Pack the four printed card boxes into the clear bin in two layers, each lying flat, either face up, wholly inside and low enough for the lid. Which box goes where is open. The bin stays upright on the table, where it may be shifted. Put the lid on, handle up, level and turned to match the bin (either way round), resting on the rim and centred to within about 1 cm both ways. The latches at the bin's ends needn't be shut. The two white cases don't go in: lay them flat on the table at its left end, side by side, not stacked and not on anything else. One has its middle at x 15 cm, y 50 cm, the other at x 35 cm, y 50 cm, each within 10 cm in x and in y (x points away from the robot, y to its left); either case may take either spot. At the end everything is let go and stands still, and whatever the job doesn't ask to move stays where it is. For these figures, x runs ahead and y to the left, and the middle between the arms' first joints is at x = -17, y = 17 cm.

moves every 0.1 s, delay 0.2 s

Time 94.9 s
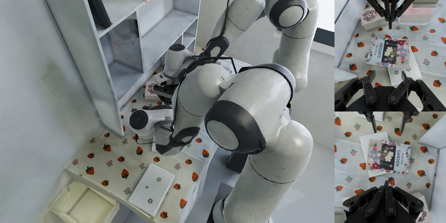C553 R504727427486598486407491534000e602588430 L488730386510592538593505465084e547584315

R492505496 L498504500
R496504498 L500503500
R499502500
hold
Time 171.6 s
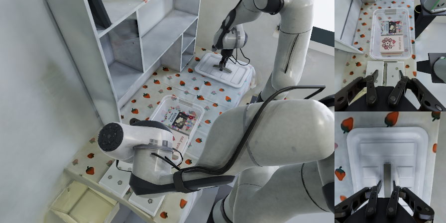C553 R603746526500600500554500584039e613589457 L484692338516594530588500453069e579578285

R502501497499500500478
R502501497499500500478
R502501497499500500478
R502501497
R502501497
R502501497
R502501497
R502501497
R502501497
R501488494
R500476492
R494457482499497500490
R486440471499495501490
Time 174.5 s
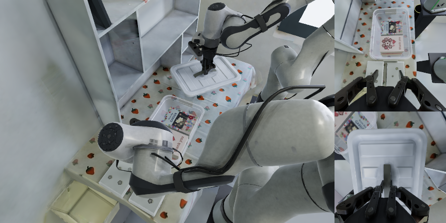C553 R556698461500600500458500591023e661580434 L484692338516594530588500453069e579578285

R457487428500467498490
R456491430501471497490
R455496431502476497490
R454498432502480497490
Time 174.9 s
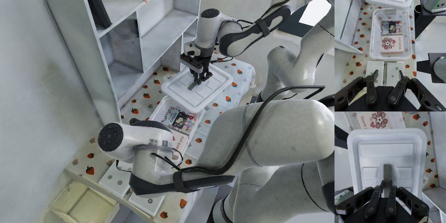C553 R543693438497600498427499569023e654579436 L484692338516594530588500453069e579578285

R453500432502486497490
R452501432501490498490
R452502433501493498490
R452503433501495499490
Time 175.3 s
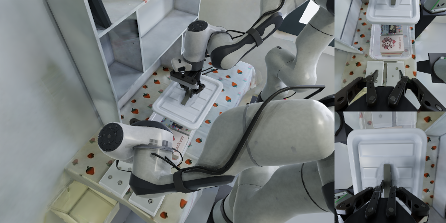C553 R530693416499600499415500552023e639578431 L484692338516594530588500453069e579578285

R454507438502497499490
R457511442
R469517461
R480522479
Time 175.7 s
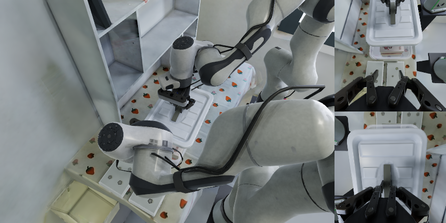C553 R517696395500600498411501545023e624580423 L484692338516594530588500453069e579578285

R489514494
R495504502
R497493503
R498487503500503502490
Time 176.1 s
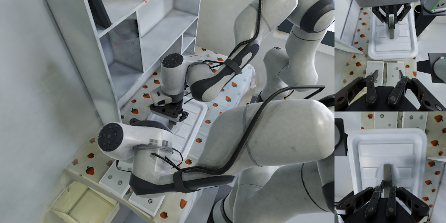C553 R512704386502600500410502544023e613583416 L484692338516594530588500453069e579578285

R498486503500503502490
R499487503
R501489503
R503491503
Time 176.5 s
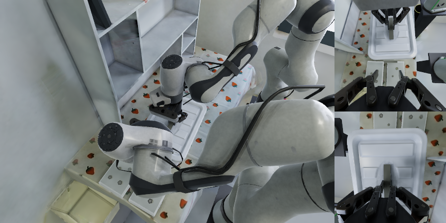C553 R511705386501600500410501545023e612584416 L484692338516594530588500453069e579578285

R505493502
R506495501
R507499501
R507501502
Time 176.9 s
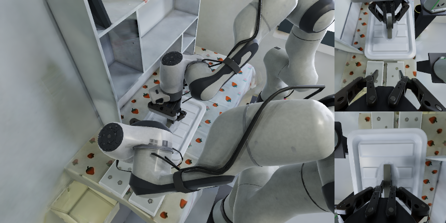C553 R509702387499600499412500547023e613583417 L484692338516594530588500453069e579578285

R505502503
R502502503
R500501503
R499500502
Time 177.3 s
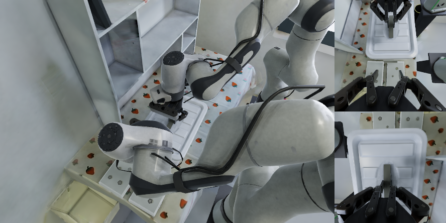C553 R511702387500600499412501547023e614583417 L484692338516594530588500453069e579578285

R499500501
R499499501
hold
hold
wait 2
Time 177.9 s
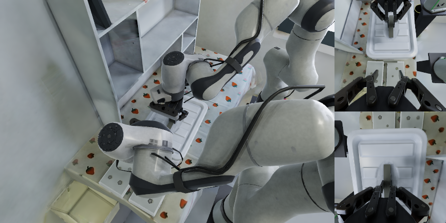C553 R511702387500600500411500546023e614583417 L484692338516594530588500453069e579578285

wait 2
R498503499
R497506499500499500490
R497508499
R497511499
R497514499
R496516499
R494518498
R493519498
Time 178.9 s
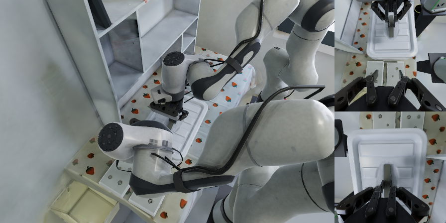C553 R512703388501600500411501546023e614583417 L484692338516594530588500453069e579578285

R492520498
R491521497
R491518497
R491515497
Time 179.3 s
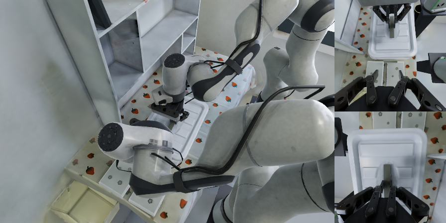C553 R513705388501600500411501546023e614583417 L484692338516594530588500453069e579578285

R491511497
R491509497
R491509497499499501522
R491509497499499501522
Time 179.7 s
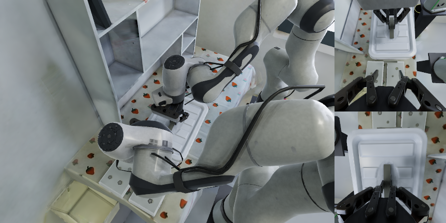C553 R513706388501600500411501546023e613583417 L484692338516594530588500453069e579578285

R491509497499499501522
R491509497499499501512
R492509497
R493509497
